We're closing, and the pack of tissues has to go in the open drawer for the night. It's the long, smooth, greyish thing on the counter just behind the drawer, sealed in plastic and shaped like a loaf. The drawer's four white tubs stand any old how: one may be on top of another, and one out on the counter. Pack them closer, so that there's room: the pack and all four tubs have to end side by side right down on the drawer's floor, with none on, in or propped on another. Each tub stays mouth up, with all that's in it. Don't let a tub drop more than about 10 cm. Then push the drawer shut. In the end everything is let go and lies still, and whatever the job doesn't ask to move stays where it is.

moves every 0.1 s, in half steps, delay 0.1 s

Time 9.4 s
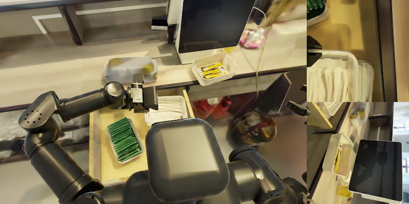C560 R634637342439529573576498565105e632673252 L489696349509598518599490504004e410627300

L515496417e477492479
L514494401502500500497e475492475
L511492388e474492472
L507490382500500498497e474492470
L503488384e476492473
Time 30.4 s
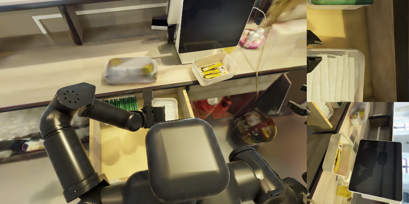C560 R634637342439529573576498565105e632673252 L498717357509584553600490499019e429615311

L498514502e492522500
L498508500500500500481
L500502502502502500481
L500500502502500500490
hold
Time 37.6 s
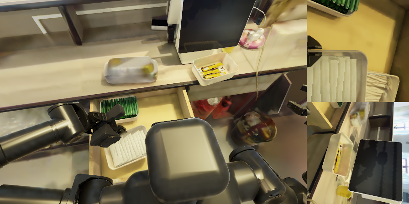C560 R634637342439529573576498565105e632673252 L464697321551585513536493407004e390605259

L487526481498516500497
L487526481498516498497
L489520485498512498497
L493522488498506500497
L495526486498506500497
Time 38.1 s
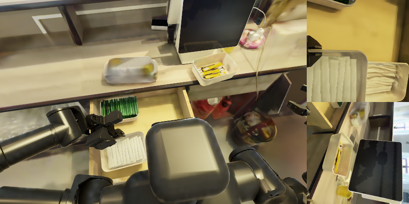C560 R634637342439529573576498565105e632673252 L461702318552585506523493403004e389608257

L493530484498506500497
L493530484498506500497
L495524486
L497526484498504500497
L497528484
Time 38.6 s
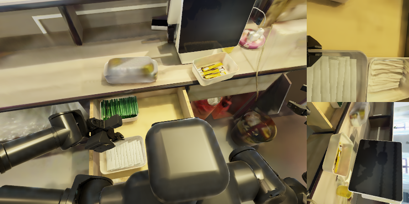C560 R634637342439529573576498565105e632673252 L460708315552585504518493402004e389610258

L497522486
L499522486
L499526486498502500497
L499524484
L499522486
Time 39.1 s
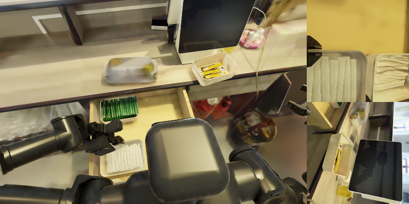C560 R634637342439529573576498565105e632673252 L459713312552585503517493402004e388612258

L499526484
L497530482
L497524486
L498520494
L500512496500498498519
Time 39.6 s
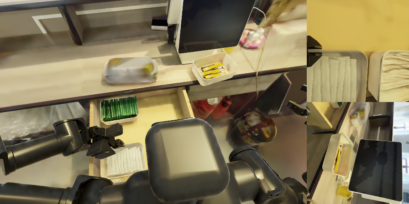C560 R634637342439529573576498565105e632673252 L459719310552585502516492402004e388614259

L500506498500500500519
L500502496498500500515
L500502496498500500505
L500502496
L500502498
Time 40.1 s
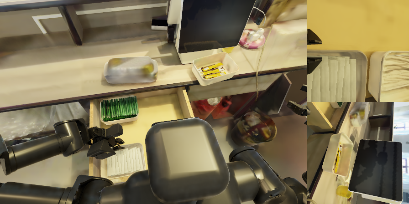C560 R634637342439529573576498565105e632673252 L459720310553585503517492402022e388614260

L500502498
hold
L498490500
L500478500
L502470498
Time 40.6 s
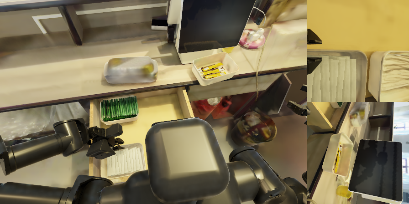C560 R634637342439529573576498565105e632673252 L459718310552585502517492402022e388614259

L502470498
L500482498
L500482498500500500540
L500476496500500500540
L502470500500500500540
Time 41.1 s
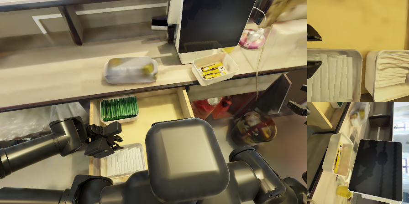C560 R634637342439529573576498565105e632673252 L459712310552585502517492402043e388612256

L502474498500500500540
L500486498500500500540
L500496498500500500529
L500500498498500500514
hold
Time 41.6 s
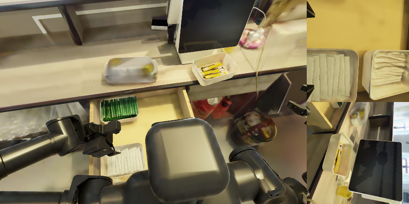C560 R634637342439529573576498565105e632673252 L459708310553585503517492402103e388610253

hold
hold
hold
R500498504500498498500e504496500
R499494512498494492500e514482505
R496488526497490482500e529462510
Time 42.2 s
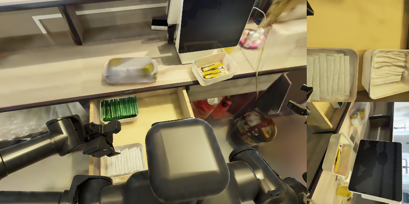C560 R634637343438530573576497565105e633671253 L459708310553585502517492402105e388610253

R492484540496484474500e541440514
R485484551494478468500e549422523
R476488563492472463500e550406535
R466494572490468459500e545396549
R455504579487464457500e536388562
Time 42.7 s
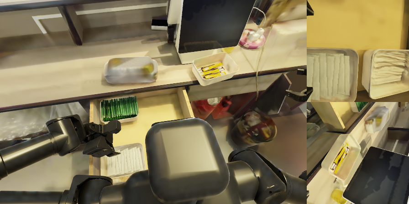C560 R630632355437549560559481578105e642654259 L459708310553585502517492402105e388610253

R443516585485460455500e525384578
R433530584485456457500e511388589
R423544580484456459500e494396596
R420556573482456461500e480408601
R416566565482456463500e468422604
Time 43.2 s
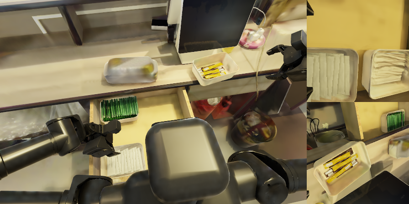C560 R614637375444577531517474595105e646627279 L459708310553585502517492402105e388610253

R417572553484456467500e458438602
R423572542486460471500e453452591
R432566532487466475500e451464581
R443558523489470481500e456476568
R457546513491478487500e465486550
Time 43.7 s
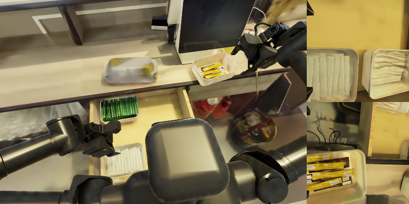C560 R594652387460592504476485596105e636613301 L459708310553585502517492402105e388610253

R478530507494488492500e478494529
R492514504496496496500e491498512
R500504502
hold
hold
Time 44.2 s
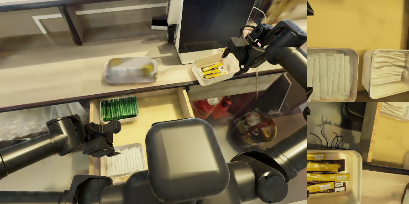C560 R589657388465594498468491594105e632611308 L459708310553585502517492402105e388610253

hold
R500512500500500500460
R500524500500500500460
R500532500500500500460
R500534498500498500460
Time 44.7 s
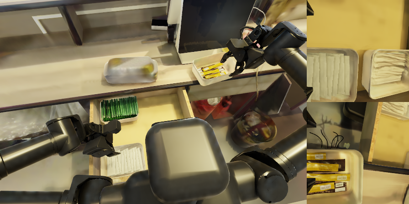C560 R589660388465594498469490594071e632612308 L459708310553585502517492402105e388610253

R500534496500498500465
R500524498498500500477
R500524498498500500491
R498526500
R500530498
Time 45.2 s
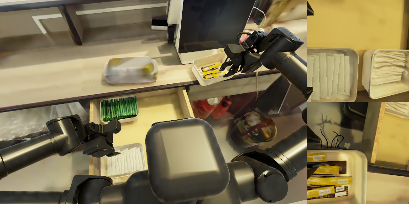C560 R589666389465594498468490594031e632614308 L459708310553585502517492402105e388610253

R500520496
R500518496
R498520498
R500520498
R500518498
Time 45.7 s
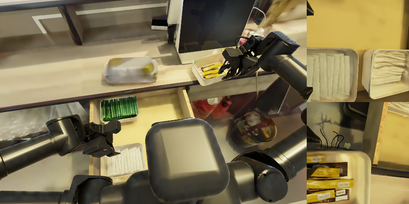C560 R589671388465594498468490594031e632615308 L459708310553585502517492402105e388610253

R500516498
R500510498500500500469
R500504498500500500469
R498502500500498500481
R500502500
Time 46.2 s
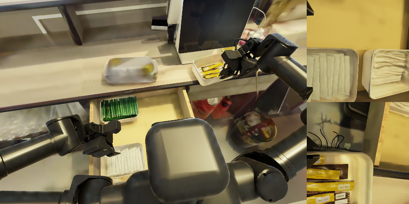C560 R589673388465594498468490594004e632616308 L459708310553585502517492402105e388610253

hold
hold
R500488498
R500476496
R500480498
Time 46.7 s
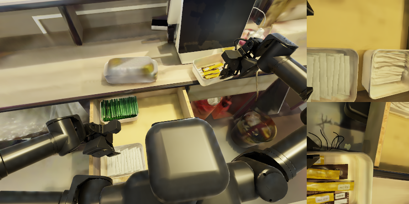C560 R590673388465594497468491594004e632616308 L459708310553585502517492402105e388610253

R498480498
R498482492
R501478490
R501476488
R500482494
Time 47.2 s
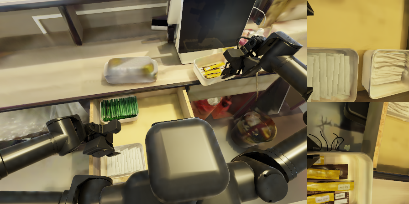C560 R590669386465594497468491594004e633615306 L459708310553585502517492402105e388610253

R498490500
R498494502
R498496502
R498496502
R498494502
R498496502
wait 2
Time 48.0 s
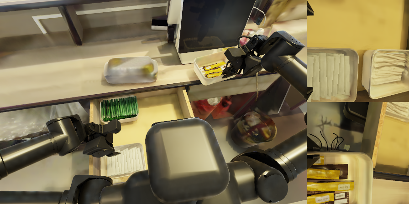C560 R590667385465594497468491594004e634615305 L459708310553585502517492402105e388610253

hold
R490496499e500498500
R460490496502498504497e498494502
R419482487503494510497e496488504
R386476471503490514497e494482504
R364476454503488514497e492476506
R356478433501488514497e490472505
